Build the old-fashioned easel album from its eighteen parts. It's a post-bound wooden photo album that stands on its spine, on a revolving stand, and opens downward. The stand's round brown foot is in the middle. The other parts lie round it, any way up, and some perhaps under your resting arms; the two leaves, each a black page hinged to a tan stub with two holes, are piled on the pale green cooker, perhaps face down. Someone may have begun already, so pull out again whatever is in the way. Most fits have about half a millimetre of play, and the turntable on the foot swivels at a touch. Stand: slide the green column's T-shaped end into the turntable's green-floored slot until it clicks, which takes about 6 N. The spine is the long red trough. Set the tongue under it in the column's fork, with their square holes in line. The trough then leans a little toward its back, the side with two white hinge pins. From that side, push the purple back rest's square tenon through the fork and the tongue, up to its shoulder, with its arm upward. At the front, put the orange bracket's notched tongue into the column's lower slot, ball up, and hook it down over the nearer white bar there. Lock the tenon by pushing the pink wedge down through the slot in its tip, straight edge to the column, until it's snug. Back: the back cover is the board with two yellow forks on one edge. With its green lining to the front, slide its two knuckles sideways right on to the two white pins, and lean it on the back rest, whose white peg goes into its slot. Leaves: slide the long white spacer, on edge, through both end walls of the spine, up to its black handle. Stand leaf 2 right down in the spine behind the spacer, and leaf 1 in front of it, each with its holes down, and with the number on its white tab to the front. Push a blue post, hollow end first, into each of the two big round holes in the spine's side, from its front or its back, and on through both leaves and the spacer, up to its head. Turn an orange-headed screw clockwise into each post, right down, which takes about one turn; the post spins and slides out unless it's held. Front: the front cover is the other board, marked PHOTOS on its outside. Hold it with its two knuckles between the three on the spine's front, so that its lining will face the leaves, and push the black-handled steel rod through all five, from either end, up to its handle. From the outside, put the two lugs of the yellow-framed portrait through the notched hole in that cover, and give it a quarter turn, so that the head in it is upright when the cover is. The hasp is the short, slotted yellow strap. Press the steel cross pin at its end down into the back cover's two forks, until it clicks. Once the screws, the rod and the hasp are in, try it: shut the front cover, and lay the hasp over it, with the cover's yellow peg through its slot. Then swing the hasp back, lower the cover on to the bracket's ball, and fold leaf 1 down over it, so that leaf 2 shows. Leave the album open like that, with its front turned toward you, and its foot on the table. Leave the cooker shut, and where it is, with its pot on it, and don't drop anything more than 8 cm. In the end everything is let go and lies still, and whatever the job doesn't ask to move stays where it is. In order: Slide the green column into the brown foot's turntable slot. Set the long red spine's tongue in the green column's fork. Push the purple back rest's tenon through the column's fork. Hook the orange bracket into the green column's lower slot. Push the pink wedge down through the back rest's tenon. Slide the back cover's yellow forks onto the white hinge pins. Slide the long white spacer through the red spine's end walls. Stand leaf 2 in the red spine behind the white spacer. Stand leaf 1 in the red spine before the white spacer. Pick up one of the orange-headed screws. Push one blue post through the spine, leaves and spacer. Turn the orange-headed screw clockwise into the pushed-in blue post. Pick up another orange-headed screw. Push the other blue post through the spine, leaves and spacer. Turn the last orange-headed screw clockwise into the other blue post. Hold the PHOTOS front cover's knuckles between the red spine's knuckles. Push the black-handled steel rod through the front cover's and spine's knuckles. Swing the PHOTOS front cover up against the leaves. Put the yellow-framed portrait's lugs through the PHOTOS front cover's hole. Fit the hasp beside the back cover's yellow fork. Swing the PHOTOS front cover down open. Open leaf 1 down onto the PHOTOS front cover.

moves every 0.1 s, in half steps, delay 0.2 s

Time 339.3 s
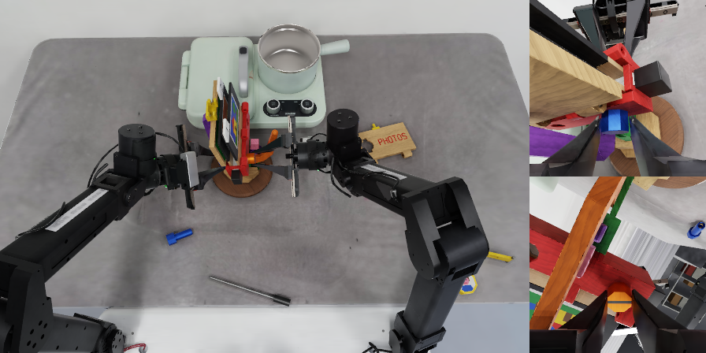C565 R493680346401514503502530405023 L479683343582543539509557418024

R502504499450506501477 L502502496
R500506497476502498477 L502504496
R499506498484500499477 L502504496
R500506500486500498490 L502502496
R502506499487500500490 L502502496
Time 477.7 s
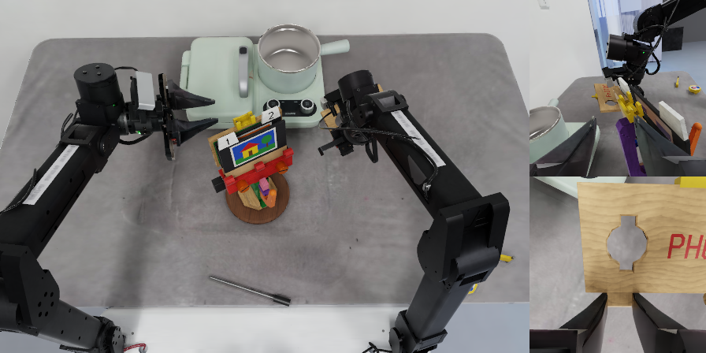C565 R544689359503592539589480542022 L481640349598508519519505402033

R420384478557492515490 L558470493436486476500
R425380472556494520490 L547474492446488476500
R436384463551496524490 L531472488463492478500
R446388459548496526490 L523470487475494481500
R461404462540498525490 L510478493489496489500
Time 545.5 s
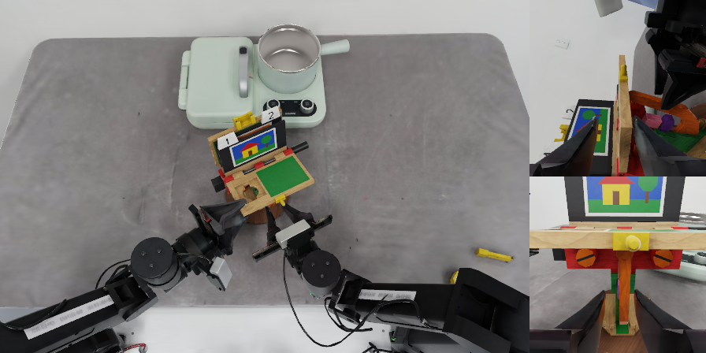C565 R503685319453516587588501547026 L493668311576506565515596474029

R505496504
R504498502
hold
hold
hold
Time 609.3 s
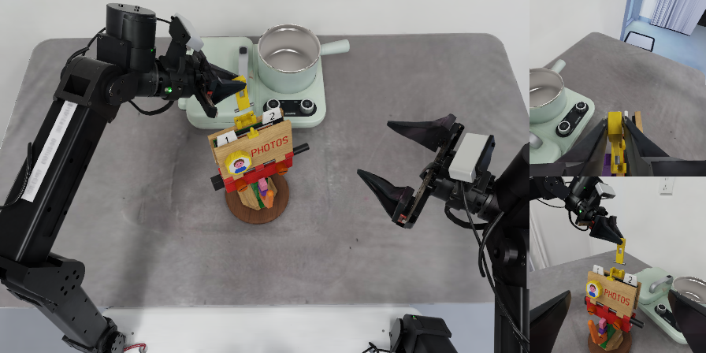C565 R539622316417515554554500584090 L491630354584544532543482412012

L502508496
L504512495
L504516495
L502508496501502502490
L503498498
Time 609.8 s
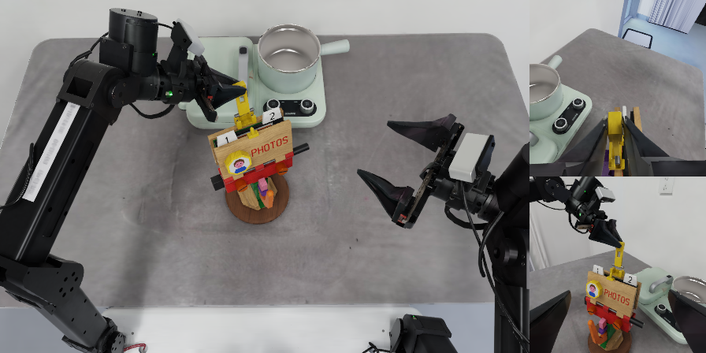C565 R539622316417515554554500584090 L491634353584546530542480412012

L503496498
L502496499
hold
hold
hold
hold
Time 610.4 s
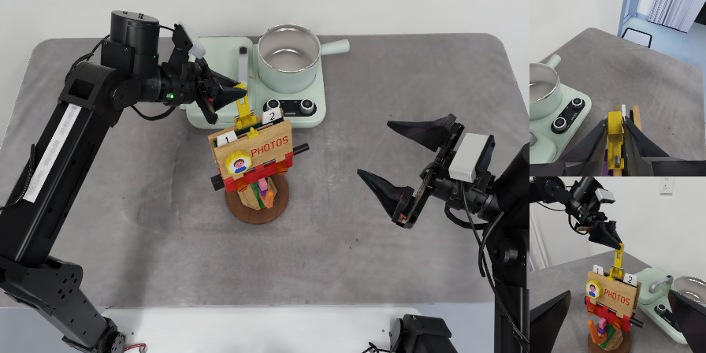C565 R539622316417515554554500584090 L491633352584545530542481411012

L502508499
L502516496
L502518496
L502514499
L502518499
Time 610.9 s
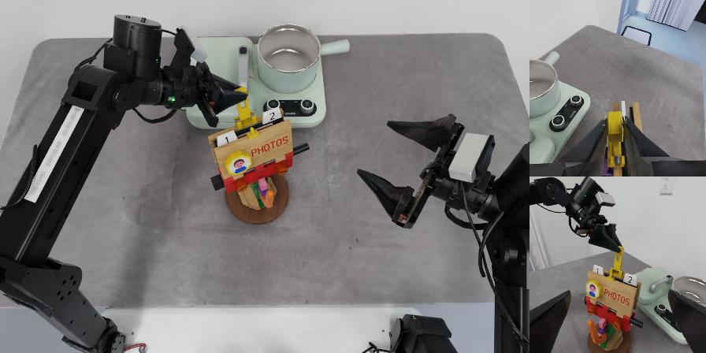C565 R539622316417515554554500584090 L491635352584545530541481411012

L503524498
L502530496
L502536496495498504490
L500528497495498504490
L500524497494498505490
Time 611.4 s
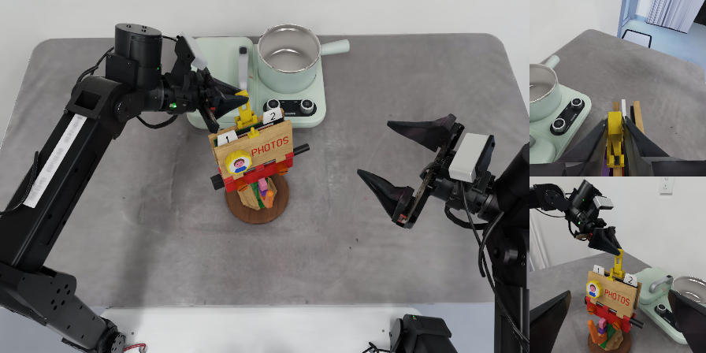C565 R539622316417515554554500584090 L492637351585543531541484410012

L500526497491498505490
L500526497491498505490
L499526498491498505490
L497512500491498505490
L497500502491498505490
L497502500492498503490
hold
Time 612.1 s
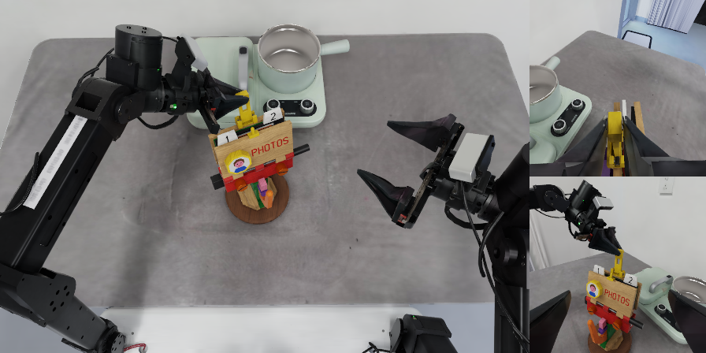C565 R539622316417515554554500584090 L492637352584544530541483410012

hold
hold
L503502490521498511490
L507502480544498521490
L512506476559500528490
L511508479562500528490
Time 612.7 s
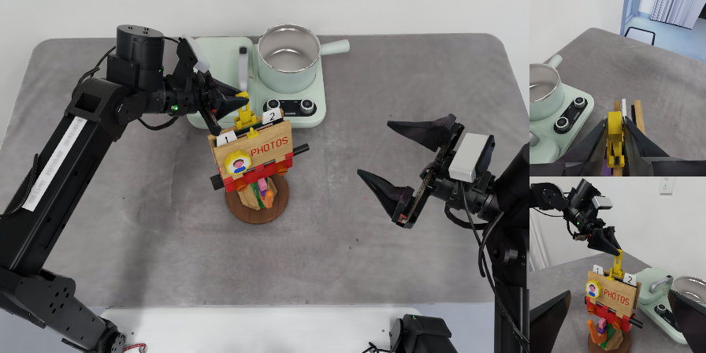C565 R539622316417515554554500584090 L493637349582545536542496409012

L510512480563498530490
L510516480563498530490
L509520483563498530490
L508522484562498528490
L508524484562498528490
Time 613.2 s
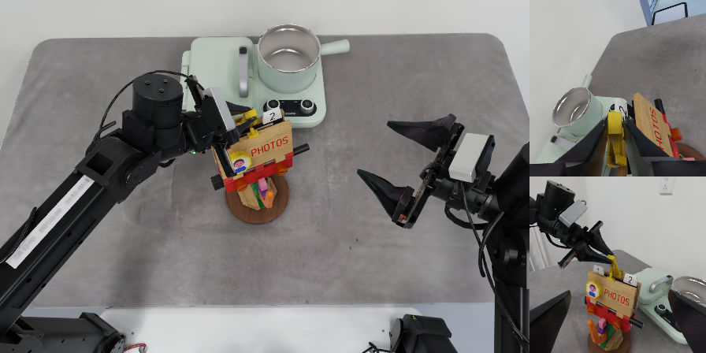C565 R539622316417515554554500584090 L496639342572538558536551422012

L509526483562498528490
L507528487560498529490
L506530488560498529490
L504530492556500527490
L504528492554500527490
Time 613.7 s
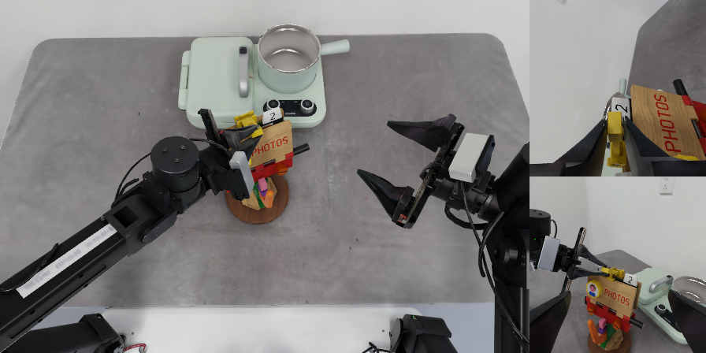C565 R539622316417515554554500584090 L498646337565519574521589459012

L502518496532500516490
L502508499512500506490
hold
hold
hold
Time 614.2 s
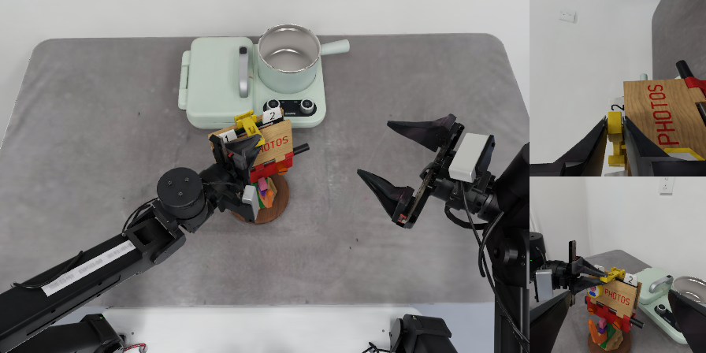C565 R539622316417515554554500584090 L499649336563508577510598481012

hold
L500502500500500500514
L500500500500500500508
hold
hold
hold
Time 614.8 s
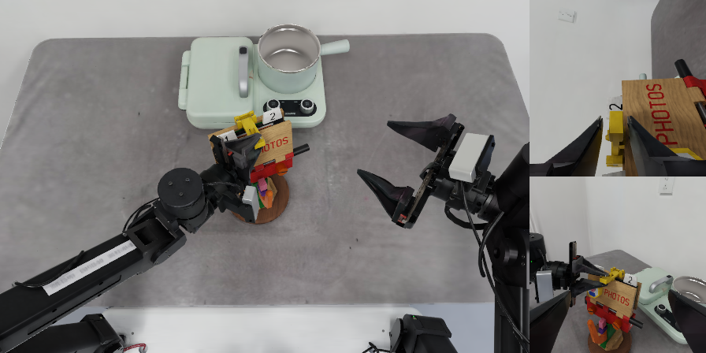C565 R539622316417515554554500584090 L499650336563509577510598480020

hold
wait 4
L500498500500500500481
L500498500500500500481
L500500500500500500489
L500500500500500500489
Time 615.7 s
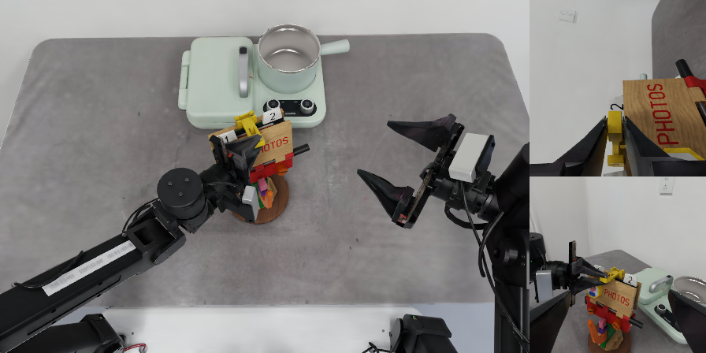C565 R539622316417515554554500584090 L499650336563509577510598481012

L500498500500500500489
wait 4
L498490504477500490490
L496480508454500480490
L493476513439500474490
L491478515435500472490
L491480517435500472490
L489482519435500472490
